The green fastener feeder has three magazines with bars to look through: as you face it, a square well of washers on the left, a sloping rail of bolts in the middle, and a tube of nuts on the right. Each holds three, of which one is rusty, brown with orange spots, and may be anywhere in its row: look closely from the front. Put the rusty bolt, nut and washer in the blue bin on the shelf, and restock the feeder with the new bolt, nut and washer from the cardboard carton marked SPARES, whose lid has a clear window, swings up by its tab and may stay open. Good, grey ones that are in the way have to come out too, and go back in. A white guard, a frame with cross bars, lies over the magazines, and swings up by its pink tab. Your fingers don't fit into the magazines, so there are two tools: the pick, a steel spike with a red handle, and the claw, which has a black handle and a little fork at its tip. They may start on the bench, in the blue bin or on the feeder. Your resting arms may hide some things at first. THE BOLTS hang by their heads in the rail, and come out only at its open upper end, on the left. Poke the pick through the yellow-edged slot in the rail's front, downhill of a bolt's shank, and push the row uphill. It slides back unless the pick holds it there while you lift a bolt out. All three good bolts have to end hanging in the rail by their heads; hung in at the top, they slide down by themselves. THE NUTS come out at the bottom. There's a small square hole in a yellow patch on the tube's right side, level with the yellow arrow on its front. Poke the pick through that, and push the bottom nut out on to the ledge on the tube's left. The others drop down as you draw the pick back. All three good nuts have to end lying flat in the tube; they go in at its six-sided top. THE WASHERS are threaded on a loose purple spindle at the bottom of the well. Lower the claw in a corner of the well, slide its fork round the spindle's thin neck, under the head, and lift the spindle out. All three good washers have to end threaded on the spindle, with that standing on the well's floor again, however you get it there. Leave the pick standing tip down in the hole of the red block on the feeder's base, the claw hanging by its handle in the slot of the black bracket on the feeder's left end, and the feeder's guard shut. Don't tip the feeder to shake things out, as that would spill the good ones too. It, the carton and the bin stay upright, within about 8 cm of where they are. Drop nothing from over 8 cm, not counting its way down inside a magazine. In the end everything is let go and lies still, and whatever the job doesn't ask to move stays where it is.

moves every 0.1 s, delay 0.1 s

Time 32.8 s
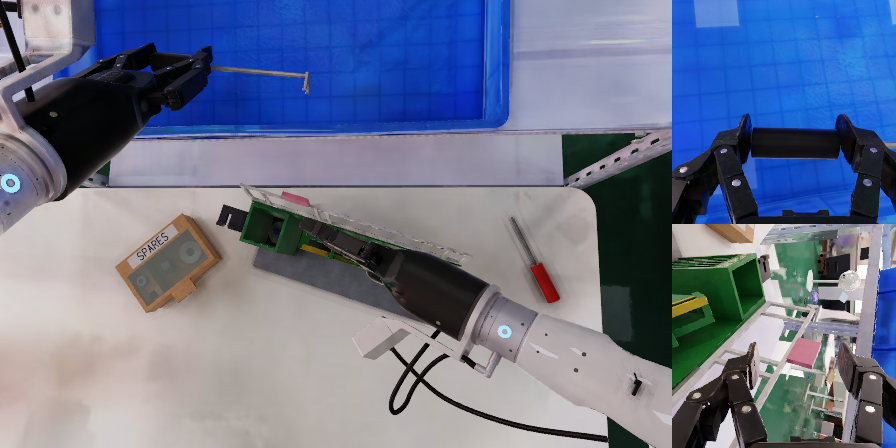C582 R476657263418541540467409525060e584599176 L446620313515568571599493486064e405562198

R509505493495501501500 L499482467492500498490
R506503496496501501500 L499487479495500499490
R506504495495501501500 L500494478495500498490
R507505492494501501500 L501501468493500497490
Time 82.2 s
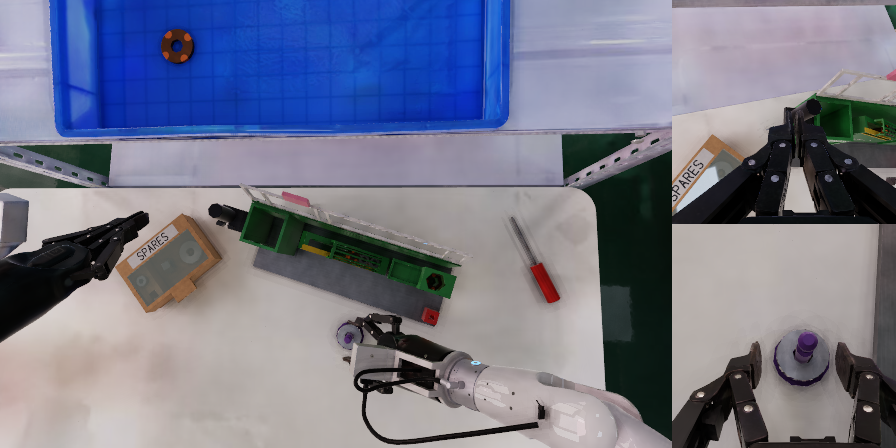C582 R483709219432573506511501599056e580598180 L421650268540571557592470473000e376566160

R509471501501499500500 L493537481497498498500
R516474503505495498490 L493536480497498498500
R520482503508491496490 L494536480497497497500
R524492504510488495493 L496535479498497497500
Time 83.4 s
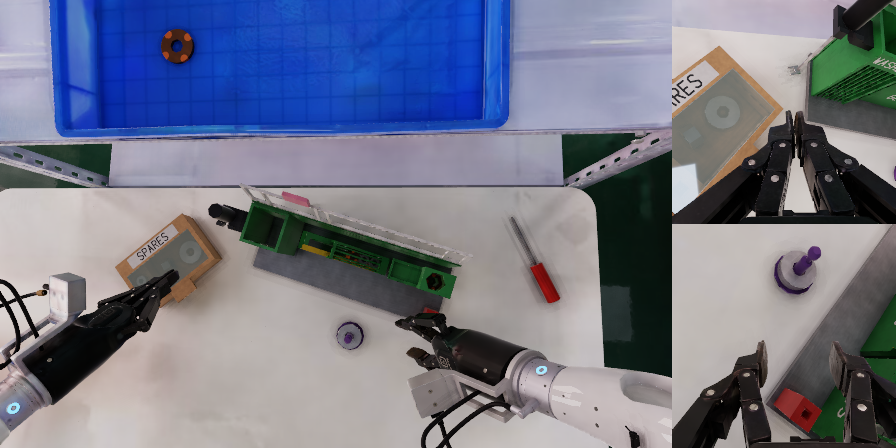C582 R510698222444583506462468587047e596583181 L416686248541568561591462481000e378583146

R527499506511486494500 L498534473500495498500
R526499507511486494500 L497532475501494499500
R526500507511485494500 L496531475501493499500
R527501508510485493500 L494529478501493500500
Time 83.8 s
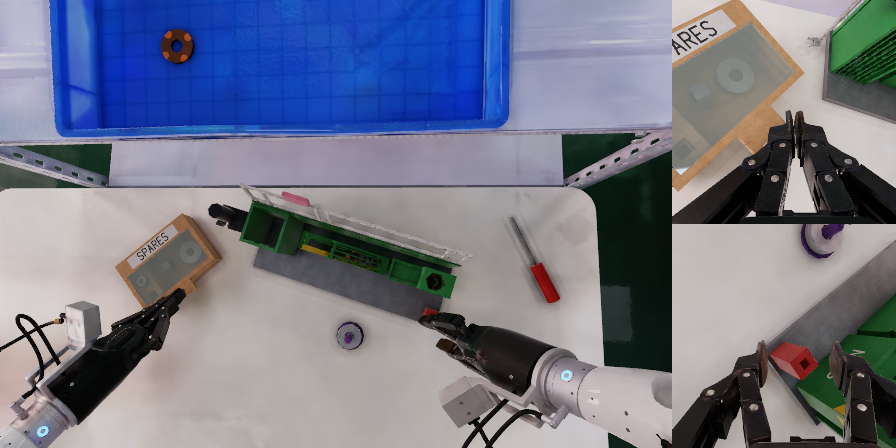C582 R522698225451587509439459568047e599579180 L413698240536565567592462487000e383592137

R527502508510485493500 L491527481501492500500
R526503510510485493500 L492521486502493500500
R527504509510486493500 L493517489501494500500
R526504511510486493500 L491515491500495501500
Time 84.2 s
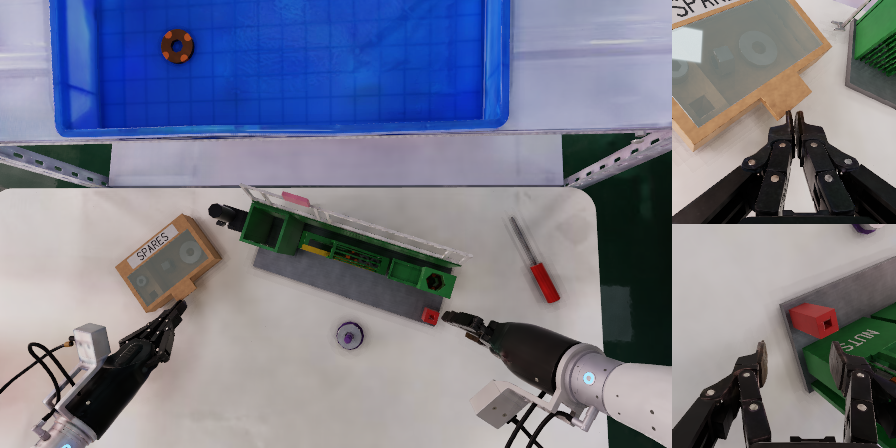C582 R532700228458590511424458549047e601577179 L411704236531563571592462493000e388599131

R527505510510486492500 L487516491500495502500
R526505511510486492500 L491509495500497501500
R526504511510485492500 L501503498
R525504512510485492500
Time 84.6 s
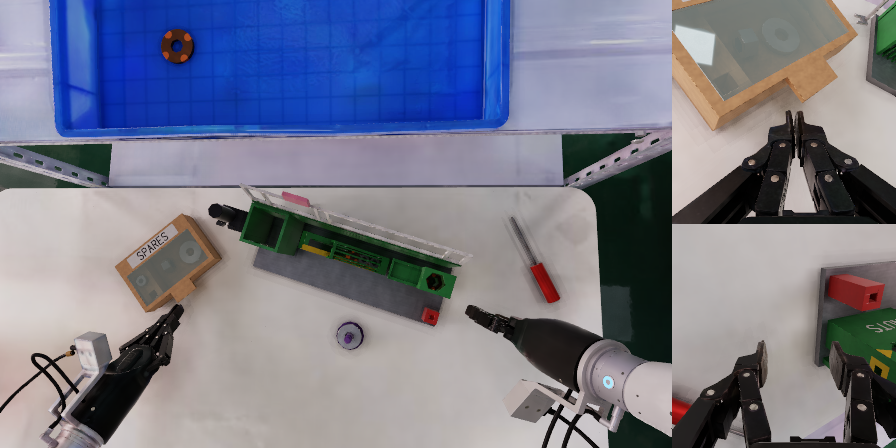C582 R543702232465592516411462525047e603576178 L407709234526563573593464497000e391602129

R526505512510485491500
R526505512510486491500 L502500500
R525504511510486492500 L502500499
R525504511509485492500
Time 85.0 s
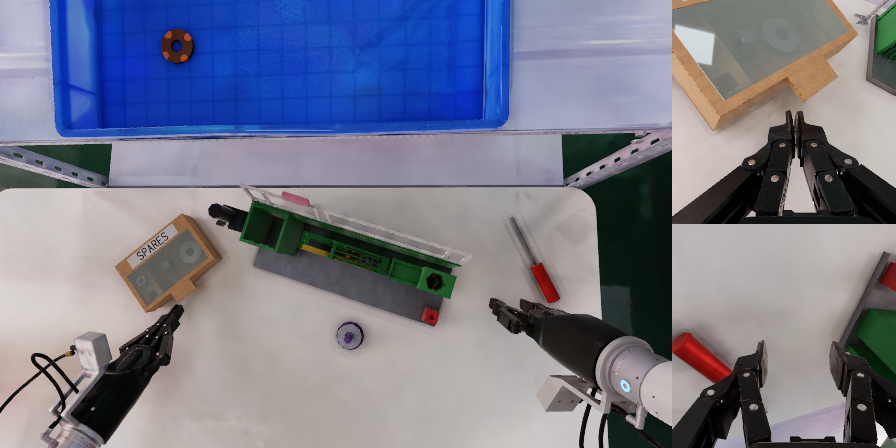C582 R554703237473594523404472500047e605575177 L407709234526563573593464497000e391602129

R525505509508485491500
R524505510508487491500
R521504508508488492500e505505492
R514504505506491494500e504505492
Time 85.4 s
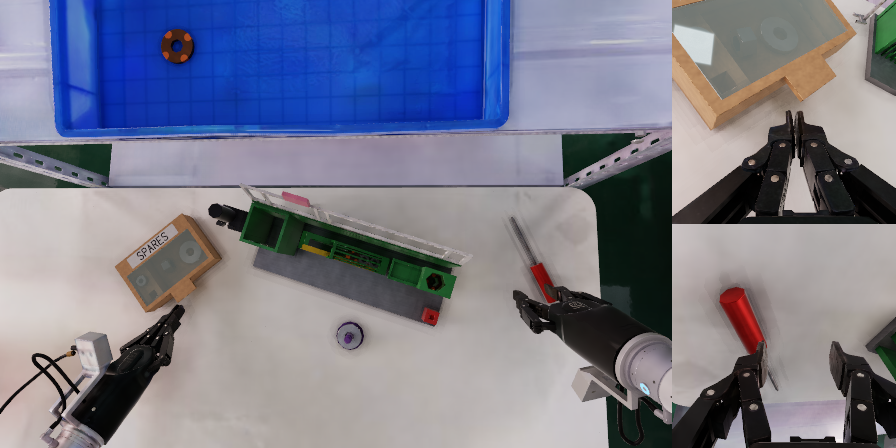C582 R564704242480593530404486477047e606575175 L407709234527563573593464497000e391602129

R511503504504493496500
R509501504504493497500
R510502502503495497500
R508503501502496497500
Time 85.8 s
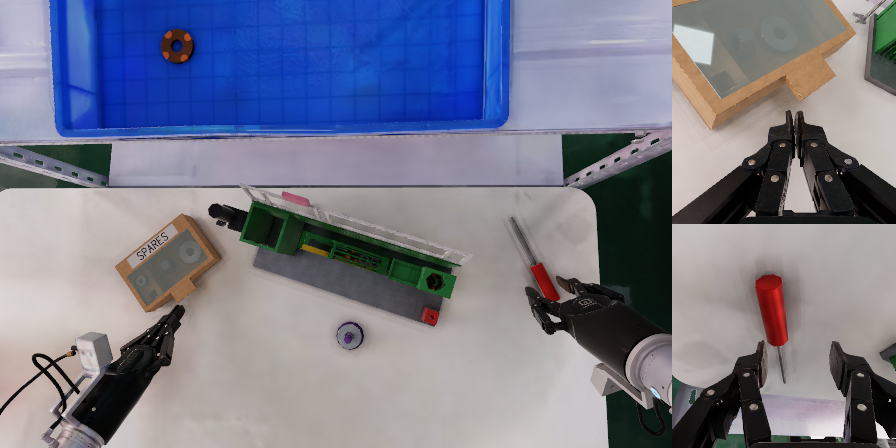C582 R569705244482592534406495466047e607576173 L407709234527563573593464497000e391602129

R506502502502496497500
R504502500501498498500
R504502500501497498500
R505502500502496498500
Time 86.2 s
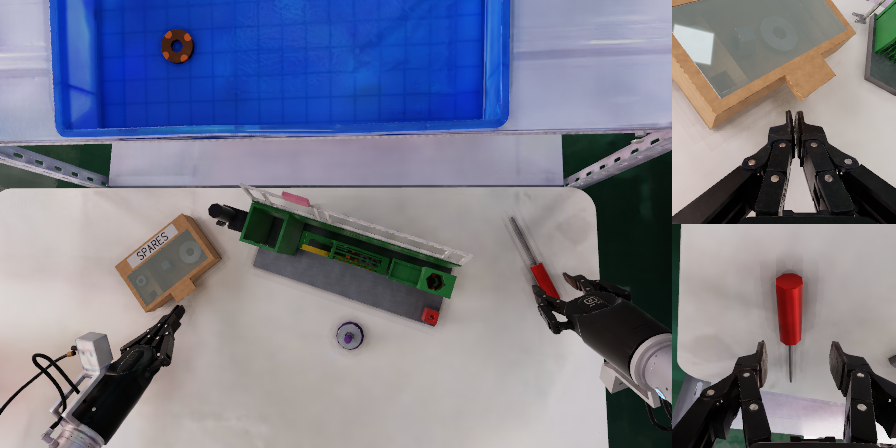C582 R571705246484592535408499461047e608576172 L407709234527563573593464497000e391602129

R506502500502497498500
R503502498
R499502498
R499502498
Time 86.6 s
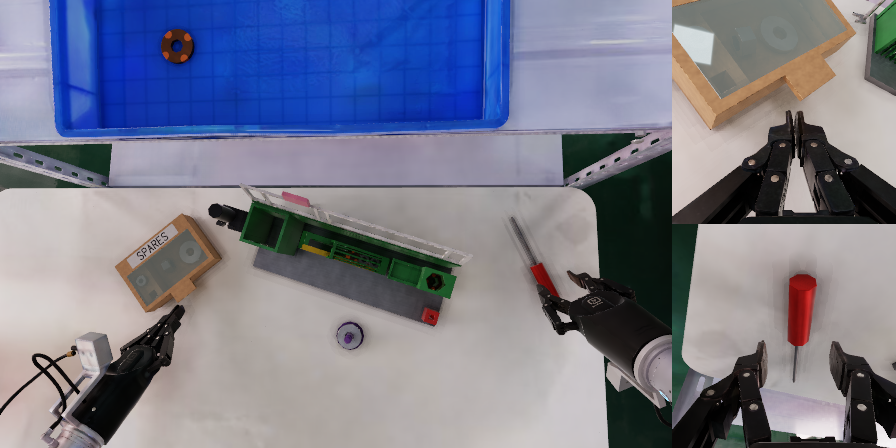C582 R573705246485592537409502458047e608576172 L407709234527563573593464497000e391602129

R499502498
R499502498
R498501498
R498501498
R498501498
R499502498
R499502498
R498501498
R497501497
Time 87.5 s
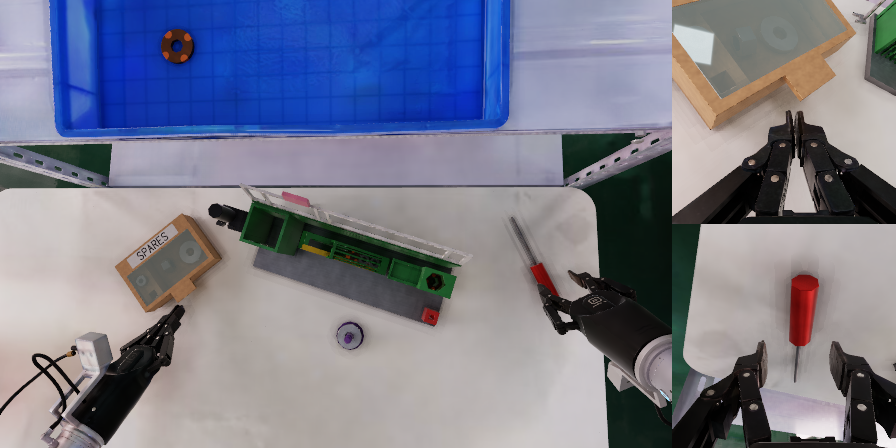C582 R573705246485592537409502458047e608576172 L407709234527563573593464497000e391602129

R498501498
R499502498
R500502498
R499502498
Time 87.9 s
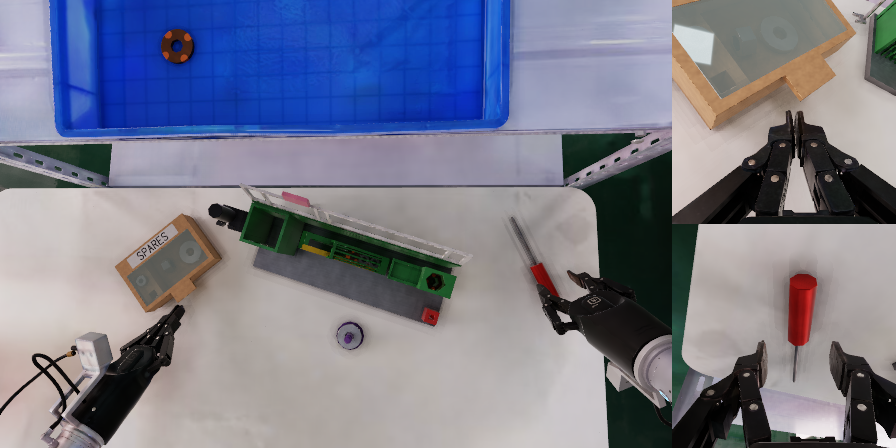C582 R573705246485592537409502458047e608576172 L407709234527563573593464497000e391602129

R498501498
R498501498
R498501498
R499502498
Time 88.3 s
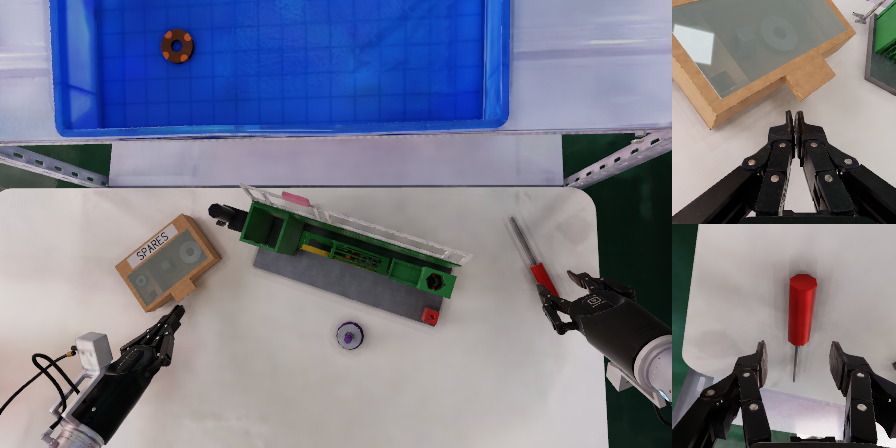C582 R573705246485592537409502458047e608576172 L407709234527563573593464497000e391602129

R499502498
R498501498
R498501497
R498501498
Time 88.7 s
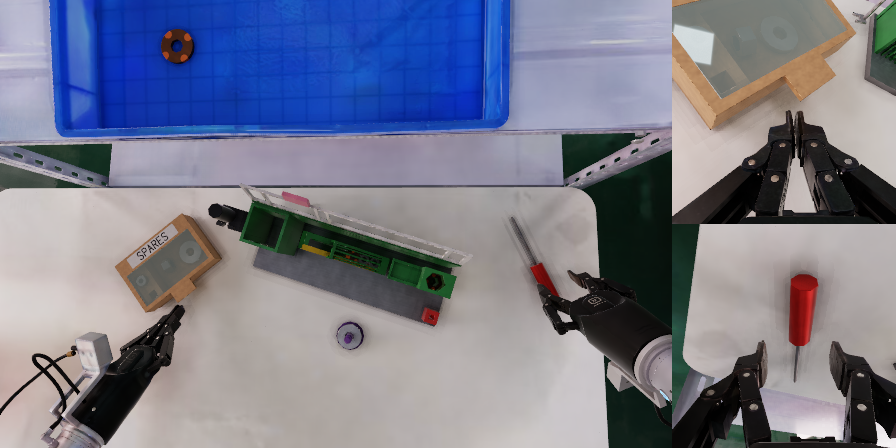C582 R573705246485592537409502458047e608576172 L407709234527563573593464497000e391602129

R499502498
R499502498
R499502498
R499501498
R499501498
R498502498
R498502498
R498506499 L501503504
R497510499499501501500 L501505508
R495518500 L504508514
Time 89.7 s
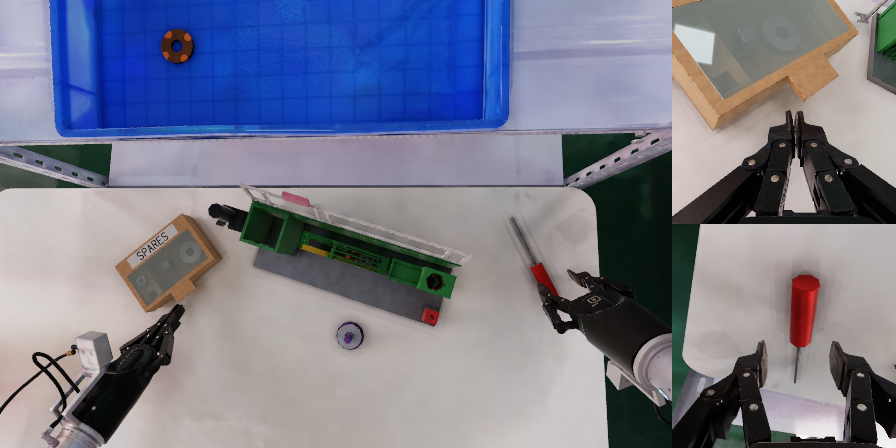C582 R573707246485592537409502458047e607578172 L407710235526563573593464497000e391603131

R493522502 L506509518
R493520502 L506498516
R493517501 L506487512
R495512500 L502474506
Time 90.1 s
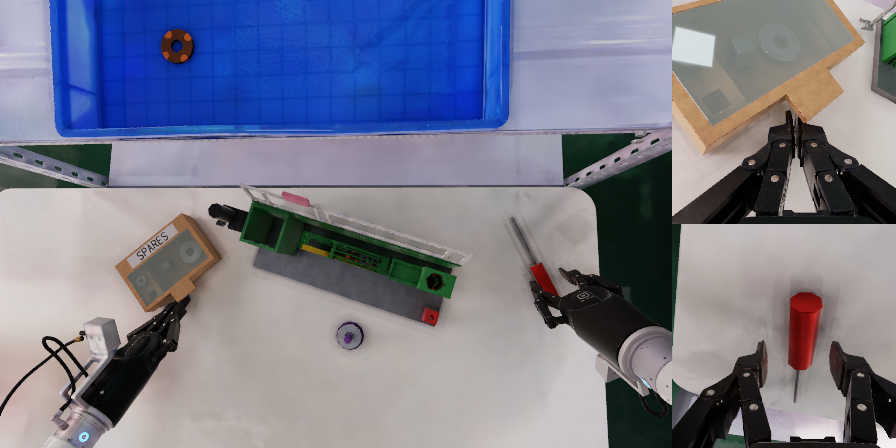C582 R573714248485592537409502458047e603582174 L409711240527563573593463498000e392604134

R495508500 L498466504
R497504500 L497475501
R497502499 L494476503
R497501499 L493471506
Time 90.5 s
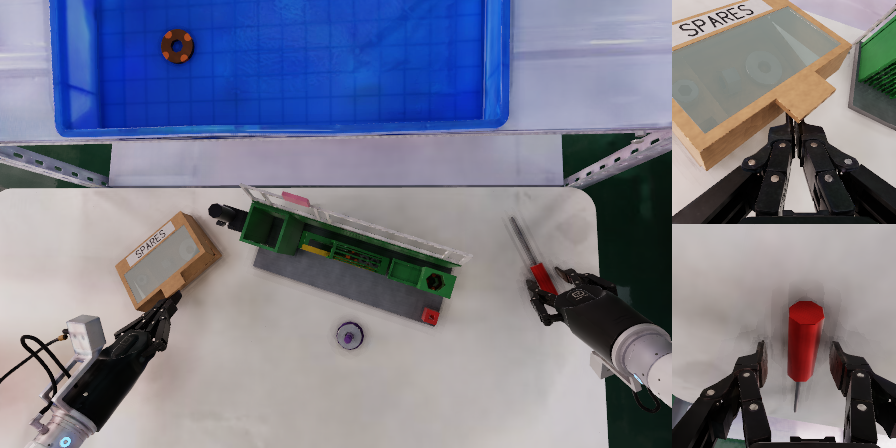C582 R572717248485592537409502459047e602584174 L409700241527563573593463497000e385596131

R497500499 L492474507
R497500499500501500460 L490476509
R498501499500501500460 L488474513
R499500500500499500465 L488476514
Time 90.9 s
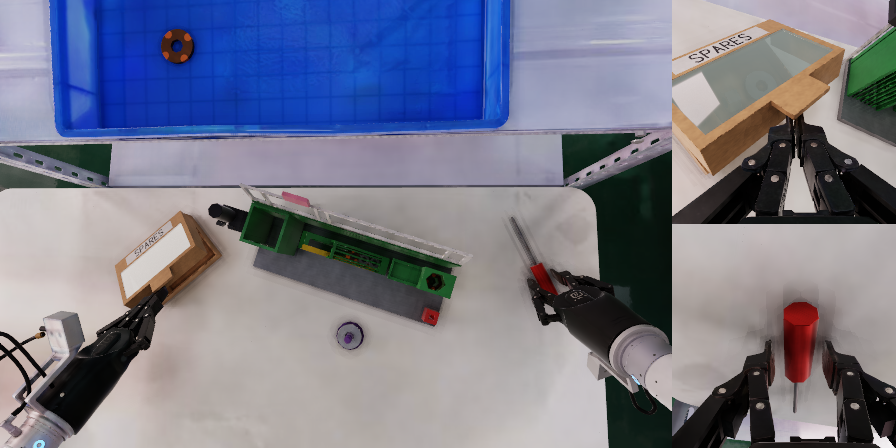C582 R572717248485592537408501460028e602584174 L406691244527563572593463498000e380588131

R499501500500500500480 L486477517
R498501499500501501480 L484477520
R497500499500499500480 L485480519
R498501499 L482481522
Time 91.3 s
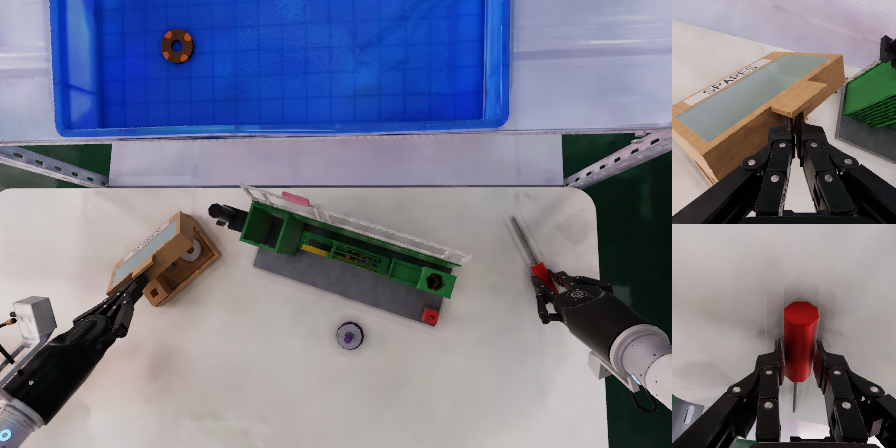C582 R572717248486592537408502460021e602584174 L401683250527563572593463498000e377581136

L481484524
L482485523
R499496499 L480485526
R499491499 L479490526
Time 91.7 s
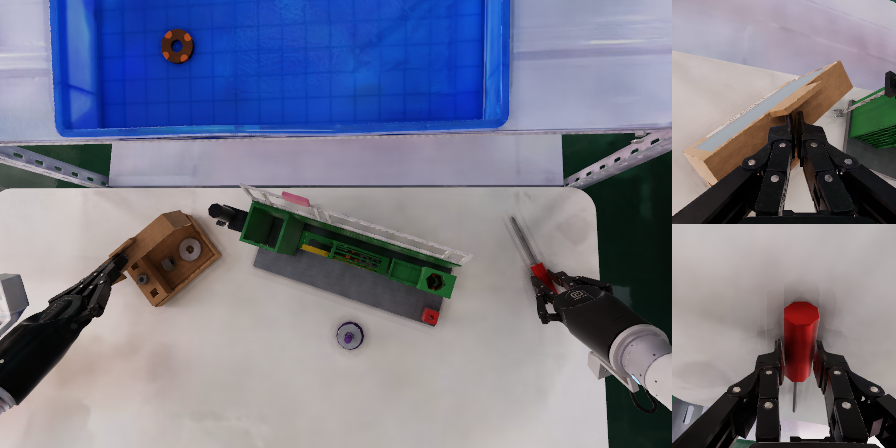C582 R571717248485592537408502460021e602584174 L395678257527563572593464497000e377580143

R499483499500497500490 L479491527
R499479498500495499490 L484495523
R498483496501493499490 L493497515
R497488494502490498490 L497497511
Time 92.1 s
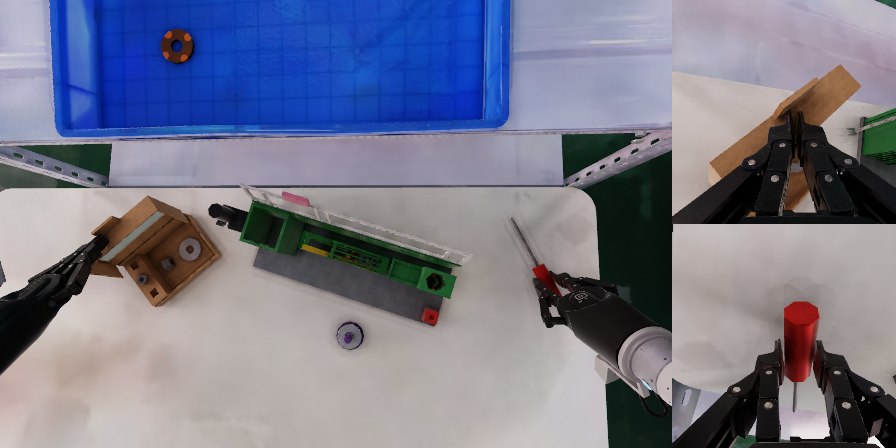C582 R570710247484592536411502455021e605579174 L388676265526563573593464498000e379582152

R497491492501490498490 L500498505
R495490493501489498490 L501499503
R495491493501488499490 L502498498
R495493492502488499490 L503496495
